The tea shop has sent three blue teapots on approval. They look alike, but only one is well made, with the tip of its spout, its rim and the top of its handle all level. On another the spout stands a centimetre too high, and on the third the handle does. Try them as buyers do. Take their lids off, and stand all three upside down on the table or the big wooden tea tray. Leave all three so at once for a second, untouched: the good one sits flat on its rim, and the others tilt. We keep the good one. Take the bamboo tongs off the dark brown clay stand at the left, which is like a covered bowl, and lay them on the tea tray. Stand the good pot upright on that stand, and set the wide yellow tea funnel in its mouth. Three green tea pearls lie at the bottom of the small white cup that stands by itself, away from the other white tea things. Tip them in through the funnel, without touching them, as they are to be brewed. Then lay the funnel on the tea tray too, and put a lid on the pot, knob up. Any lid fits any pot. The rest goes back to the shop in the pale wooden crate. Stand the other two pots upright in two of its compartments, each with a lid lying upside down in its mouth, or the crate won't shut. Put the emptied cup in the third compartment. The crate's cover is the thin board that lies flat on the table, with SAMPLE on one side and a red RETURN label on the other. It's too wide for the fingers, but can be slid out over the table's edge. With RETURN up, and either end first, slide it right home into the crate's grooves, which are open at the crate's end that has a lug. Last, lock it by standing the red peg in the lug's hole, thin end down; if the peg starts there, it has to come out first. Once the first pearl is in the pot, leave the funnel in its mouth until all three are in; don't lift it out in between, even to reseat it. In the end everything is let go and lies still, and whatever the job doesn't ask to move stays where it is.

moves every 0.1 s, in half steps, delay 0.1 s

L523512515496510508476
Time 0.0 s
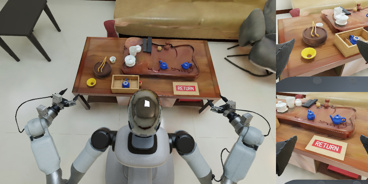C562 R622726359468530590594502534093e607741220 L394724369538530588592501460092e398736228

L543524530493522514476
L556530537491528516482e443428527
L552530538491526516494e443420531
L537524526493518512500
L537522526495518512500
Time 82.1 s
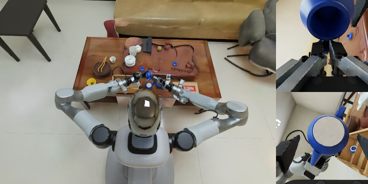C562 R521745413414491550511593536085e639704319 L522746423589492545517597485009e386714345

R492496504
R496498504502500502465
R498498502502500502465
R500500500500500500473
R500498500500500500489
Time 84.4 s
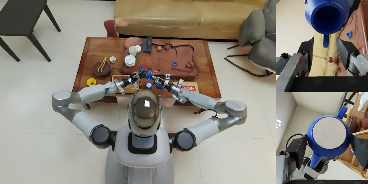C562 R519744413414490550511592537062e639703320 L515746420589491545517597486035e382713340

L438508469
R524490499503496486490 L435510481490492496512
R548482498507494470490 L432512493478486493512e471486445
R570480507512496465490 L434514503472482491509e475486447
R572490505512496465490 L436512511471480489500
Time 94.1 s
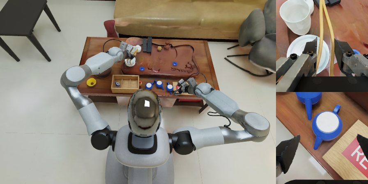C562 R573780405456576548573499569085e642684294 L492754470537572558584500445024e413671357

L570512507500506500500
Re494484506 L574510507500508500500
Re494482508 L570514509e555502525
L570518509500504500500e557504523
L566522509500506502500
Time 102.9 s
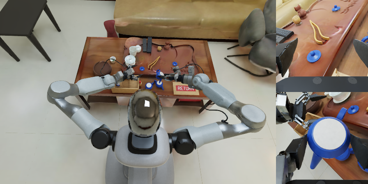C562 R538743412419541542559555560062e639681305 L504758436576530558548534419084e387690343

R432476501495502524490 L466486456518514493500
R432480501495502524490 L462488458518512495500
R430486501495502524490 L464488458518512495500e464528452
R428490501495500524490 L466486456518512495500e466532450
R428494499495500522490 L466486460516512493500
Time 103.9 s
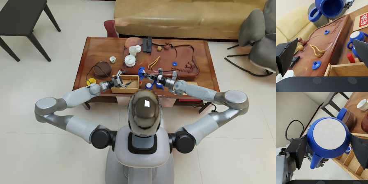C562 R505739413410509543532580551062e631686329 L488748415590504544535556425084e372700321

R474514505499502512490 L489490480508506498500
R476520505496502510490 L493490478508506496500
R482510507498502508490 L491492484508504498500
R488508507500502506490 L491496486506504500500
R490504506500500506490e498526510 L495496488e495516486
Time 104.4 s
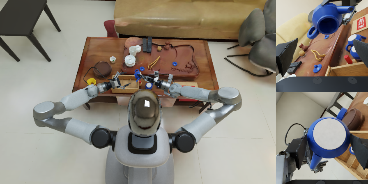C562 R499742413410502543525584549062e628690336 L485746410591499541533561427084e370703316

R492504506e500526508 L496496492502502500500e495518486
R494502508500502504490 L496498492504502498500
R496502508 L498500490
R494502506500502504490 L496500494502502500500
R494500506 L498498494
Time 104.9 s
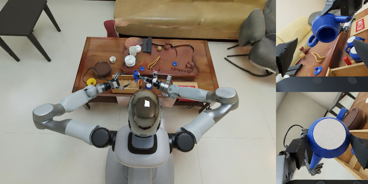C562 R496744413410499543522585548062e627695338 L484745408592497539532562429084e369706314

R496502506500502504490 L498498494502502500500
R500498506e502514500 L498500496
R502498506e504510498 Le498510498
R504494506 Le500510498
R502496506
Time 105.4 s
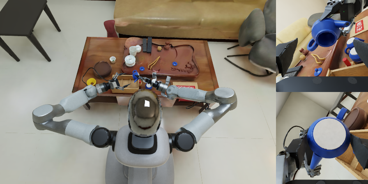C562 R495745413410497543520586548062e627697339 L484744407592496538532563429084e369706313

R502496506 L498504500
R502496506 L498504500
R502496506
R502496506
R502498504
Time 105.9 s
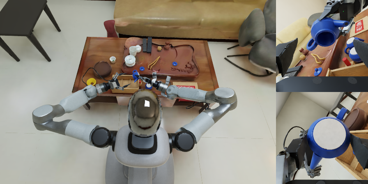C562 R495745413410497544520586548062e627697339 L484744407592497538532563429084e369707313

R502498502
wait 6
L524502509
L545502516
L538498508500500498500
L530498509
L533500510
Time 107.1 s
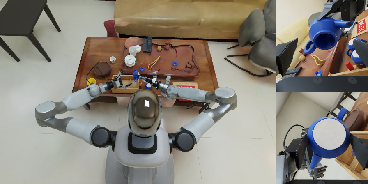C562 R495744414410497544520585548062e627697339 L490745410592497539532563429084e371707319

L532496508e507514520
L522498509e505516512
L514498505
L512498505
L512498505
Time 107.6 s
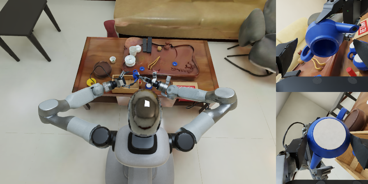C562 R495744414410497544520585548062e627697339 L496745412592496539532563429084e373709323

L512498503
L510498504
L512498503e500514502
L512498505e500516502
L510498504
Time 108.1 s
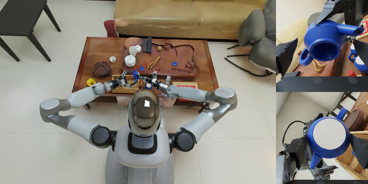C562 R495744414410497544520585548062e627697339 L499745413592496539532563429084e373710325

L506500502500500500465
L502498500500500500465
L502498500500500500473
L502498500500500500489
L502498500500500500488
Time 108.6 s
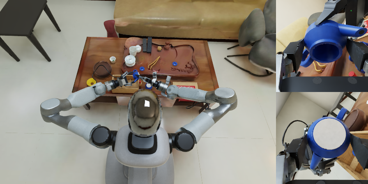C562 R495745414410497544521585548062e627697339 L499745414592497539532563429062e374711325

L502498498500500500488
hold
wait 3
R500500500500500500524
R500500500500500500524
R500500500500500500520
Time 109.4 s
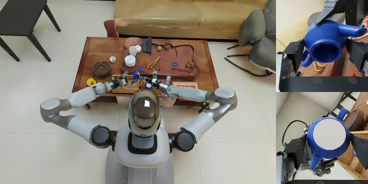C562 R495744414410497544521585548072e627697339 L500744414592497539532563429062e374711325

R500500500500500500507
hold
hold
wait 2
R518500491
R533502484
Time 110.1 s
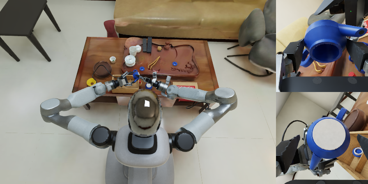C562 R496744413410496544520585548085e628697337 L500744414592497539532563429062e373710325

R553506475
R561506469
R565494469 L479508513501502516490
R561484467 L455514526499504530490
R537486478 L459504530501498520490
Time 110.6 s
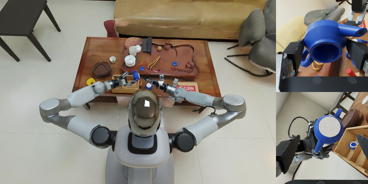C562 R510744407410497544521585548085e635697326 L498746414593504537526565428062e373709324

R512496491 L457504530501500522490
R498500496 L447516528498504534490
L430508547500500538490e495490488
L432506545502500538490e500492496
L434506543502502538490
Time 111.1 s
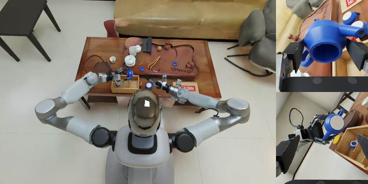C562 R513742405410497544521585548085e638697321 L485750421589531534504568427062e372705322

L434508543500502538490
L436506545500502538490
L434508543500502538490
L434508543500500538490
L434510541500500538490
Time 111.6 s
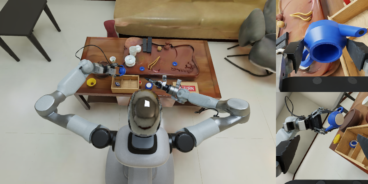C562 R513742405410497544520585548085e638697321 L469753430574560531477565427062e375700326

L436512539500502538490
L434514539498502538490
L434514541498502538490
L434514541500502538490
L434516539500502538490
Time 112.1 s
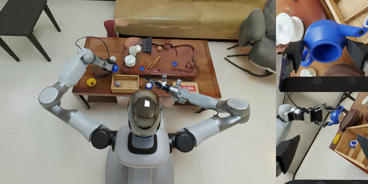C562 R513742405410497544520585548085e638697321 L454758439549583528454552428062e381693335

L434518537498502538490
L436518535498502538490
L436518535500502538490
L436522535500502538490
L435524533498502538490
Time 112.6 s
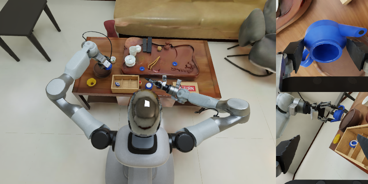C562 R513742405410497544520585548085e638697321 L438763448518595526436531430062e390687345

L437526533498502538490
L441528531498502536490
L463520518497500522490
L471520513499500518490
L467522514499500520490e529486519
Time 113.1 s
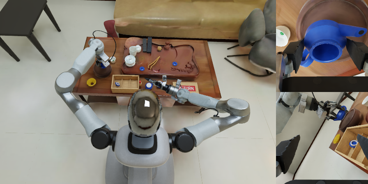C562 R513742405410497544520585548085e638697321 L426768455491596525428511431062e399684353

L472526511499500520490e531486521
L472516511499500518490
L482508507500498510490
L490512502
L494516500
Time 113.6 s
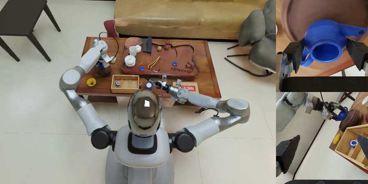C562 R513742405410497544520585548085e638697321 L421772458479594525427501432062e404683357

L496518498498500502490
L494514498e508494504
L496512500e508492504
L494508502
L496510502
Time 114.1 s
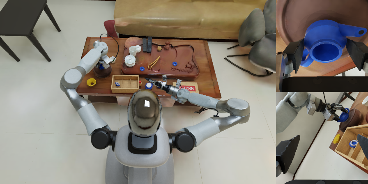C562 R513742405410497544520585548085e638697321 L420776458478594524426500432062e406682358

L496510500500498502490
L496508498500498502514
L498504500500500502513
L498502498500500500510
hold
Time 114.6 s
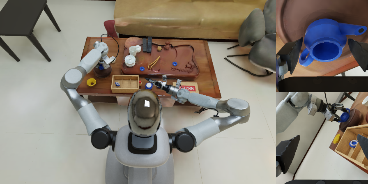C562 R513742405410497544520585548085e638697321 L420777458477594525427500432071e406682358

hold
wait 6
L506472494
L510444490
L511430485500492494519
L507434478499486488519
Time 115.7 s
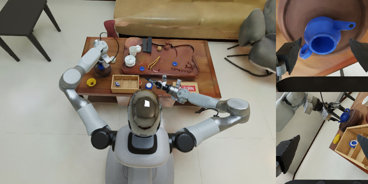C562 R513742405410497544520585548085e638697321 L421770456477595523428500431075e405680356

L491456472499476484514
L481476469497470478505e477482473
L474494465497470476500e475486471
L462494468497468480500
L464502466495470478500
